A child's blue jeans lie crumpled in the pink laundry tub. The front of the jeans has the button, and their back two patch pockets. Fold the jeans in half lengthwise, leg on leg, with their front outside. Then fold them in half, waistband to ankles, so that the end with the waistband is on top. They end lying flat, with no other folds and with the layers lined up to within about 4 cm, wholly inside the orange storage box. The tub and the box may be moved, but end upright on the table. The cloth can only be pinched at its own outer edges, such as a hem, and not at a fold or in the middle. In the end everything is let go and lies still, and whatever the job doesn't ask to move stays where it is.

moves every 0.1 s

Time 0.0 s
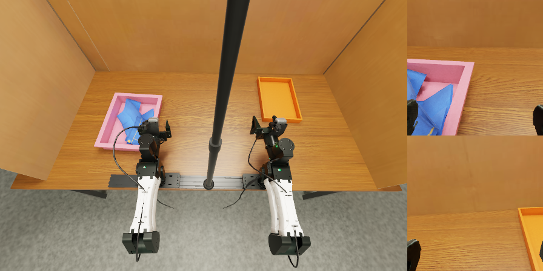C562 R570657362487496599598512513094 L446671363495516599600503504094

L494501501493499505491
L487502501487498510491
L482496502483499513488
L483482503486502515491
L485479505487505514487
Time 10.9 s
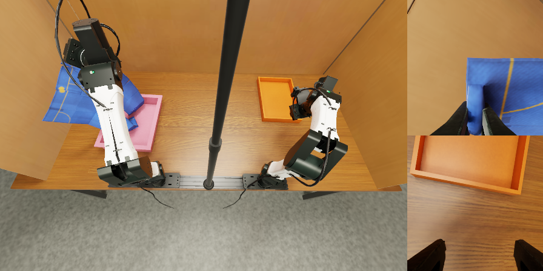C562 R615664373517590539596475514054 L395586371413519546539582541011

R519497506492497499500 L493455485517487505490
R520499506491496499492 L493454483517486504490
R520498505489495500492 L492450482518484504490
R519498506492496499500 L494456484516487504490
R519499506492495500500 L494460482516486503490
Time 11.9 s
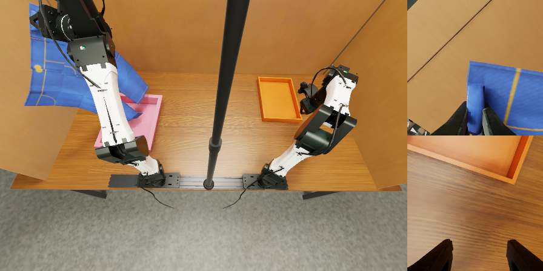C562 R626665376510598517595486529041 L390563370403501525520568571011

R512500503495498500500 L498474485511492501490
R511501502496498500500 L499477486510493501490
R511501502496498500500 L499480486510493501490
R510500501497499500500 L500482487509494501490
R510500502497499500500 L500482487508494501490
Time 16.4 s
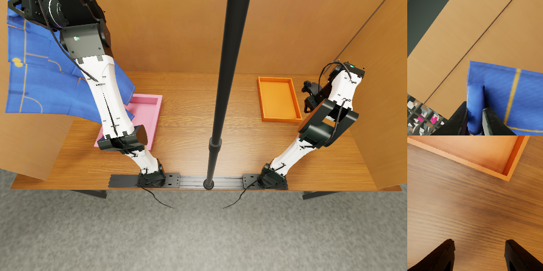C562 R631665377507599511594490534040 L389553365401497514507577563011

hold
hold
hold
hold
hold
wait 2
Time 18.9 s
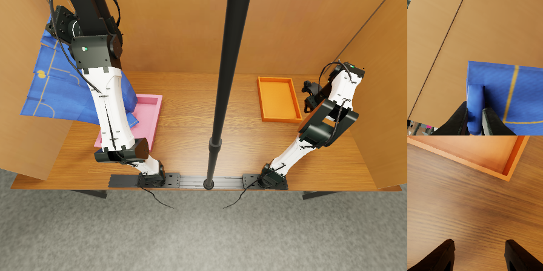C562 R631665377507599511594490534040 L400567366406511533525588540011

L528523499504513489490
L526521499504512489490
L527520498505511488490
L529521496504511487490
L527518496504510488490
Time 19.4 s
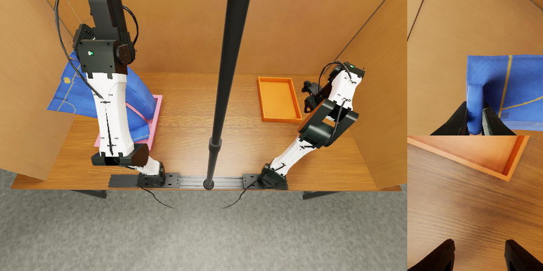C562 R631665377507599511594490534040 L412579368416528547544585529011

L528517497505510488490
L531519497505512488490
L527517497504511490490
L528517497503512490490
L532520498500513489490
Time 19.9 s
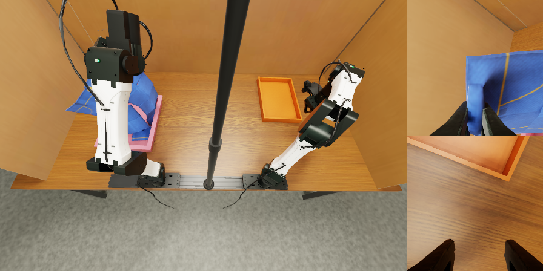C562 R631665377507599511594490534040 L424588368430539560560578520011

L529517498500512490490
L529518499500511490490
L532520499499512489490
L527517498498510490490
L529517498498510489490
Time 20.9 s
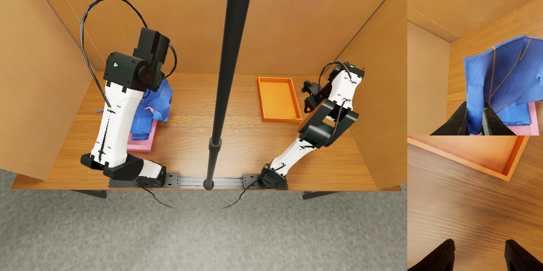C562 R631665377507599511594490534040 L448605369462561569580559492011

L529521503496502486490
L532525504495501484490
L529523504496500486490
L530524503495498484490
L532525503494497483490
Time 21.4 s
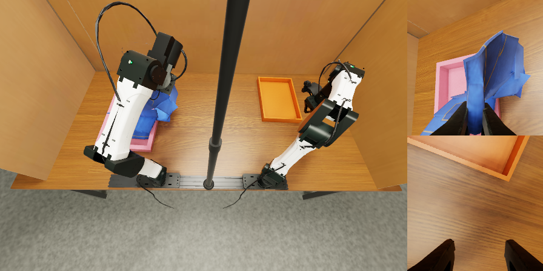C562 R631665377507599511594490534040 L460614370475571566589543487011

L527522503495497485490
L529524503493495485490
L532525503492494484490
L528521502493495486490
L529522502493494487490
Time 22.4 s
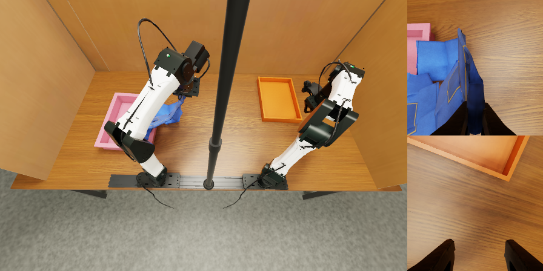C562 R631665377507599511594490534040 L484633374494588546599510495011

L532527506493498494490
L533528508494500496490
L533529508495502497490
L532530508495502498490
L532530507494502498490
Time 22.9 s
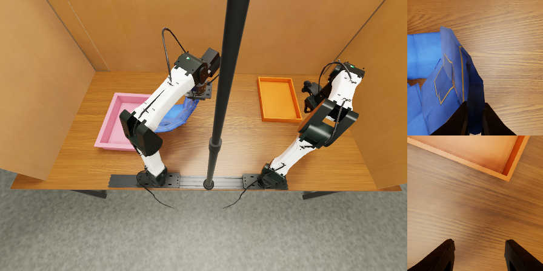C562 R631665377507599511594490534040 L497644377499592540600503495011

L533531508494502498490
L524523506496502499490
L525522505496501499490
L527523506496501499490
L534528509495502498490
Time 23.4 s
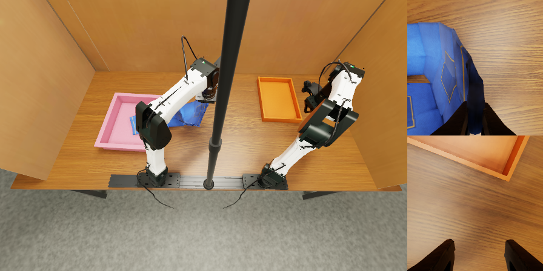C562 R631665377507599511594490534040 L507655380501594533600501493011

L527519508497501498490
L528514510499501497490
L531511513500501496490
L537517515499502496490
L529515510499502497490
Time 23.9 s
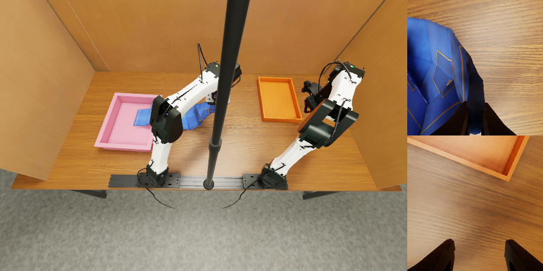C562 R631665377507599511594490534040 L518665384503596527600499493011

L529514511499502496490
L533512514500502495490
L538515518500502495490
L530514512500502497490
L530514511500503497490
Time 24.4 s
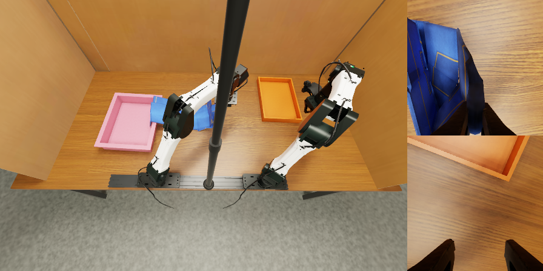C562 R631665377507599511594490534040 L529673389506597524600496492011

L533513514501503496490
L538516517500503495490
L529514511500502497490
L530514508501502496490
L535510509503503494490
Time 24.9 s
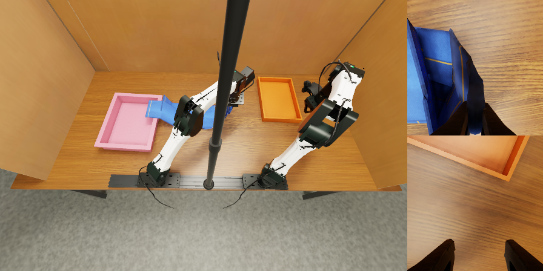C562 R631665377507599511594490534040 L540680394511596525599491491011

L542511512505503492490
L532510508504502495490
L532511506504502494490
L538508508507502491490
L542507509508503489490
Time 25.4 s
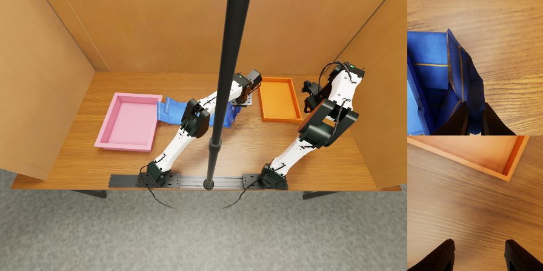C562 R631665377507599511594490534040 L555684399523592532597480488011

L533507503506503493490
L528510500504502495490
L525510502504501496490
L523509503504501496490
L522506503504502496490
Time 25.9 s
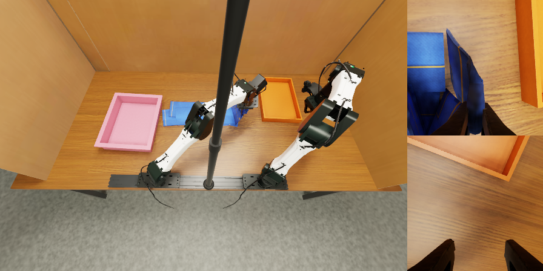C562 R631665377507599511594490534040 L565688400530588536595473485011

L520502503504502496490
L518500503504502496490
L516501502503501496490
L515502501503501497490
L514502501503502497490
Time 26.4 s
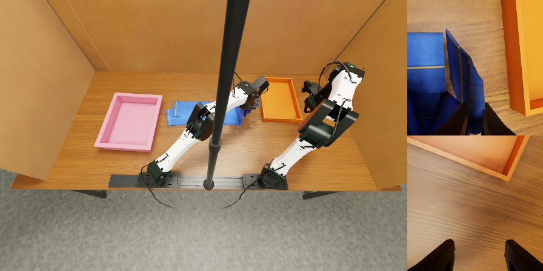C562 R631665377507599511594490534040 L569689401535585539594469484011

L515503501503502498490
L512503500
L509504499
L506503498
L505502498
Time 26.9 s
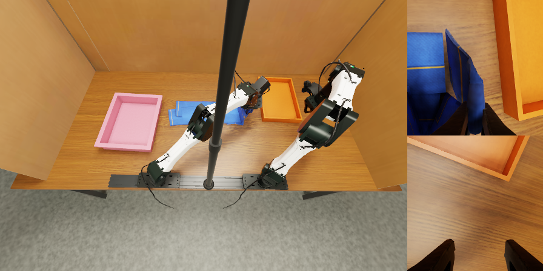C562 R631665377507599511594490534040 L572689402536584540593468483011

L504502498
L504502498
L503502499
hold
hold
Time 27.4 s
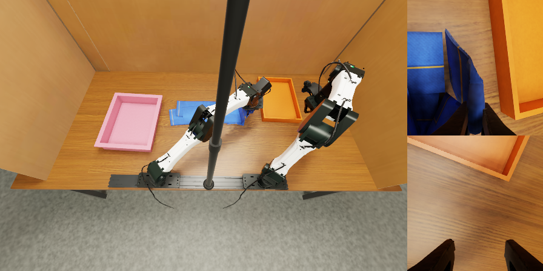C562 R631665377507599511594490534040 L573690401537584540593467482011

hold
hold
hold
L482483496504500501490
L465465493508500502490
L447449487510500505490
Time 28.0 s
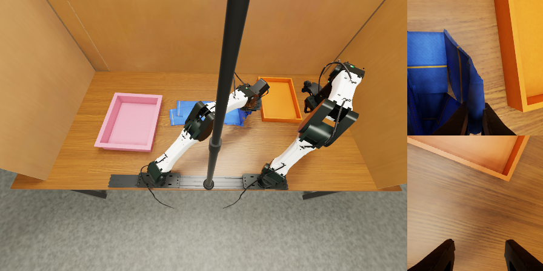C562 R631665377507599511594490534040 L568689398536584541593470480011

L443432491514499504490
L459440499514498501490
L456438502515497501490
L448442501514496503490
L438438498515496505490
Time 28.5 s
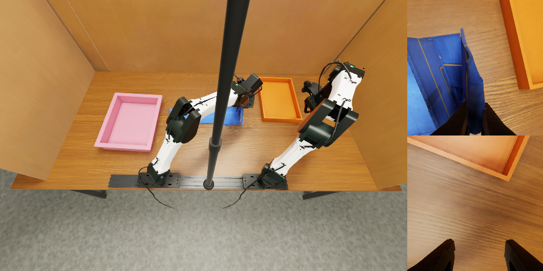C562 R631665377507599511594490534040 L553671394533580550594477475011

L453444502513496502490
L452441500514496502490
L446444496515496505490
L437441493518496508490
L450449498516496505490
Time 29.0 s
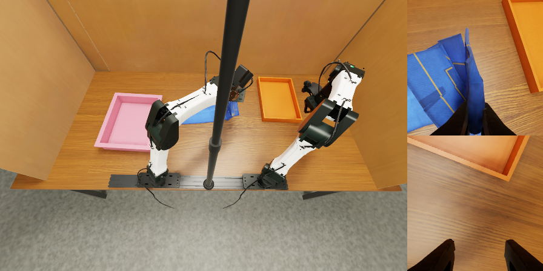C562 R631665377507599511594490534040 L538652392530572563595484473011

L448447497517496506490
L444449495517496508490
L436443493518495510490
L449451496515495507490
L447450494516494507490
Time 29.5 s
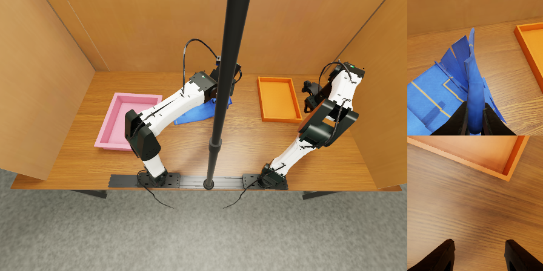C562 R631665377507599511594490534040 L522634390524561576596496472011

L443452492515493509490
L434446490516492511490
L430437489519490512490
L446452492515492509490
L447452491515491510490
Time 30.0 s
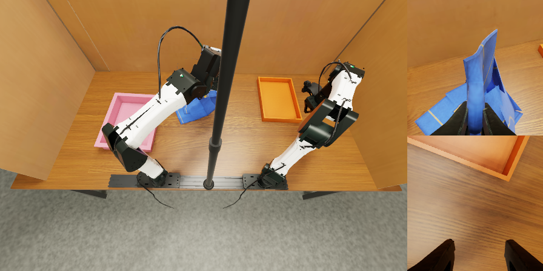C562 R631665377507599511594490534040 L505618387514550586597512478011

L443449490516490511490
L434437487518488512490
L446444488516490508490
L444441486516488509490
L441442486515486511490
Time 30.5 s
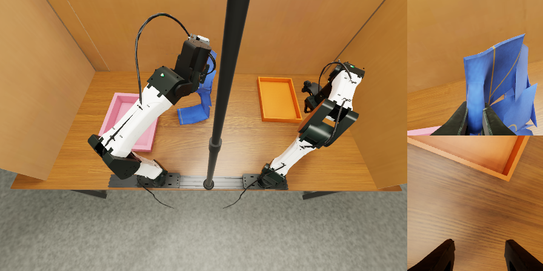C562 R631665377507599511594490534040 L489602386500537593595529489011

L432437484516483514490
L445449484513486509490
L443449480513485510490
L438448480512482511490
L429443478513477513490
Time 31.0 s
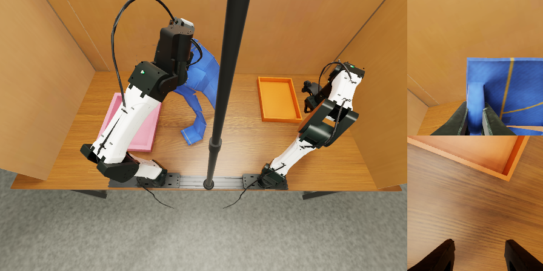C562 R631665377507599511594490534040 L472585384480522596589544508011

L444454479511482508490
L443456477509480508490
L439455477507478508490
L432453476507474508490
L434458477505472509490
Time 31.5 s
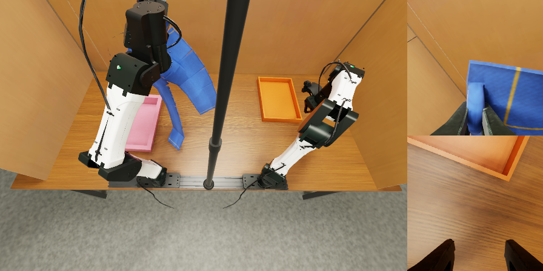C562 R631665377507599511594490534040 L451568380455508589578551535011

L442467479503473509490
L447472481501474508490
L459479482501479506490
L458480481501478505490
L454480480501476505490
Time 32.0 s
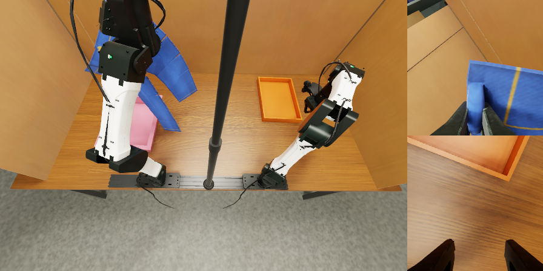C562 R631665377507599511594490534040 L434559378431502572559559555011

L463484482502481504490
L463488482500480504490
L459489482498478504490
L452492484495474505490
L451494485493474505490
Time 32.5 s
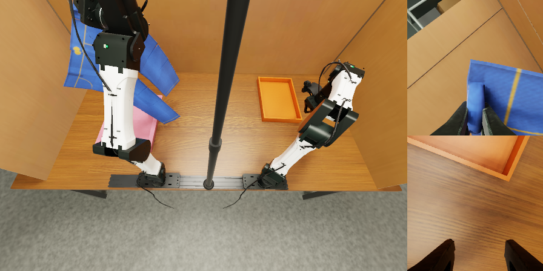C562 R631665377507599511594490534040 L419556377413498550537564567011

L450497484492474505490
L451498484492474504490
L466498484494482503490
L467501486494482502490
L463501485494481502490
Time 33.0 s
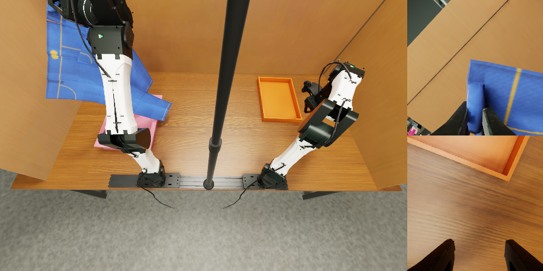C562 R631665377507599511594490534040 L402557377403497524514572567011

L468502486495483501490
L468504489493483501490
L469502487495484501490
L467501484495483501490
L472500485495486500490
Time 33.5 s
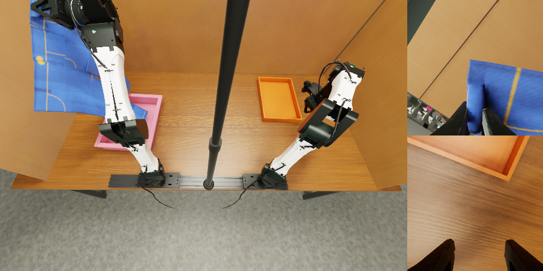C562 R631665377507599511594490534040 L389561378400497503499579561011

L478499486495488500490
L482497486497490500490
L485496486499491500490
L487496486500493500490
L489496486500494500490
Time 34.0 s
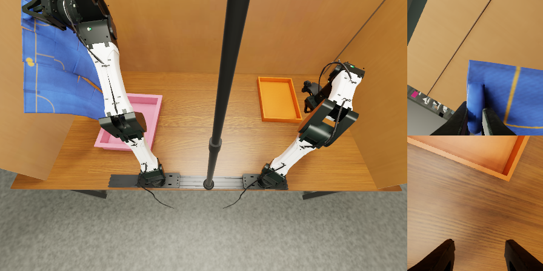C562 R631665377507599511594490534040 L382562378400497493494583555011

L490496486500494500490
L490496487501494501490
L489497488500494501490
L492498488500495500490
L494501491498496499490
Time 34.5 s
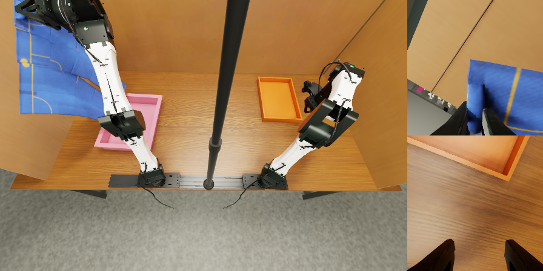C562 R631665377507599511594490534040 L380562377401497489491584554011

L496500493500497500490
L497497490502497500490
L498495488502498500490
L498495488503498501490
L498495490505498501490
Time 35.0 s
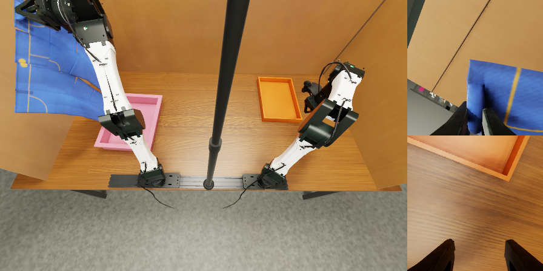C562 R631665377507599511594490534040 L379562377401497487490584553011

L499498492
L501497493
L502494493503500501490
L502495494
L502495494
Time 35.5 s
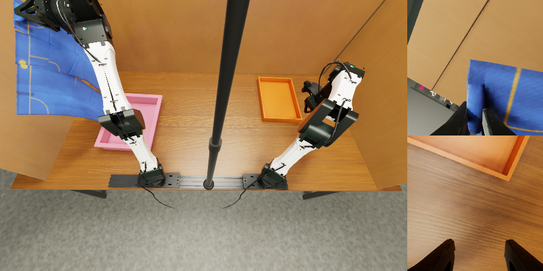C562 R631665377507599511594490534040 L378562376401497486490584553011

L501497495
L501498497
hold
L499502503
L499503503
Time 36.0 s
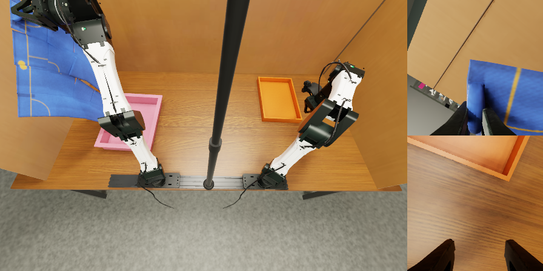C562 R631665377507599511594490534040 L379561374401497486490583554011

L499502503
L499502503
hold
hold
hold
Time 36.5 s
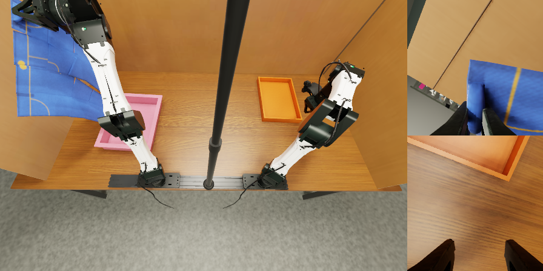C562 R631665377507599511594490534040 L379561374401497486490584554011

hold
hold
hold
hold
hold
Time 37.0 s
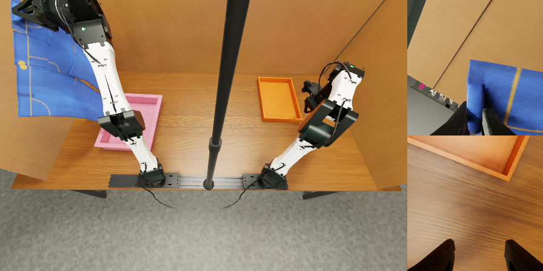C562 R631665377507599511594490534040 L379561374401497486490584554011

hold
hold
hold
hold
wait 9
L512510502499505498490
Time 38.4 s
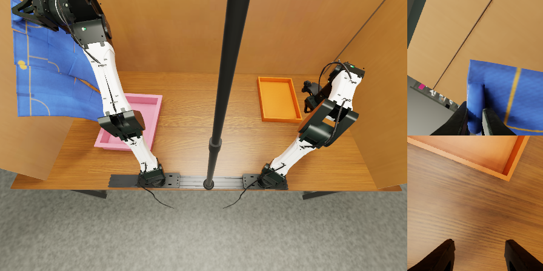C562 R631665377507599511594490534040 L379562375401497487490584553011

L523519503499510496490
L532524503501513495490
L540519499507515495490
L541517495510514494490
L539518496511513493490
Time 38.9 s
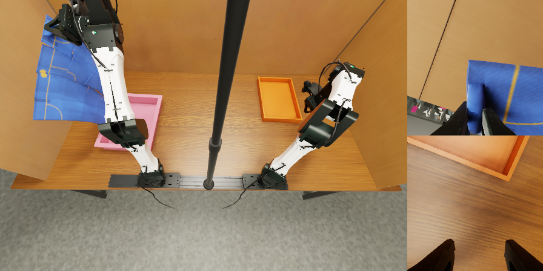C562 R631665377507599511594490534040 L390574377400507503508591541011

L538520499512512492490
L538522500511512491490
L537519499512511491490
L537515497513509491490
L537515495512507491490
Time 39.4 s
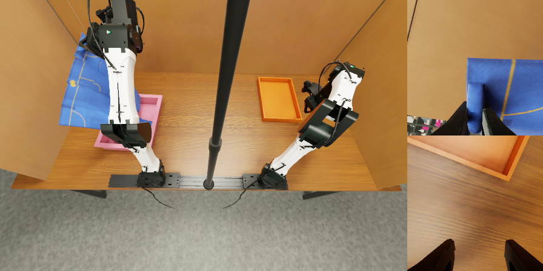C562 R631665377507599511594490534040 L405587378405522520527591532011

L535513496512506491490
L534517502511507490490
L535523507509508490490
L534526508506509490490
L534528505503510490490
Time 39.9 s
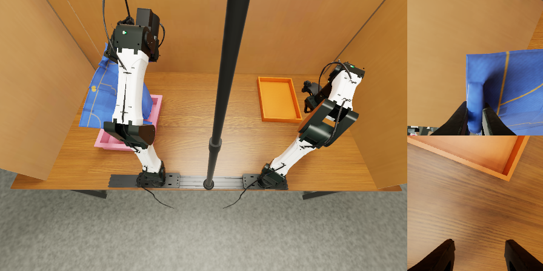C562 R631665377507599511594490534040 L419597381412535533544584530011

L533525499502510490490
L532521495503509491490
L532522496502509491490
L532525498500509490490
L531524499500508490490
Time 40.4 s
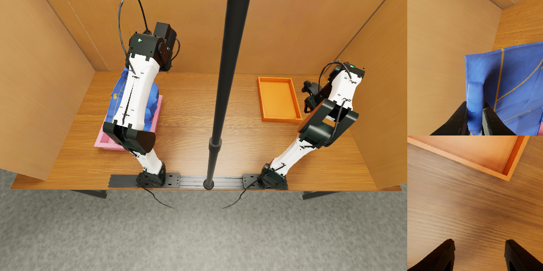C562 R631665377507599511594490534040 L433609382423548543560578519011

L532525499499507489490
L533525499499506489490
L527521497499505491490
L528523497497504489490
L531525497496504487490
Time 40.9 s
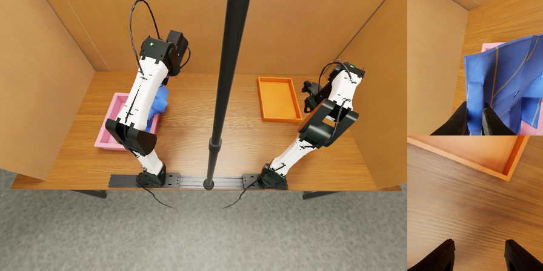C562 R631665377507599511594490534040 L445618382436561547573568510011

L526521497497503489490
L530523498497503487490
L534527497495503485490
L529524497495503487490
L532526495494502485490
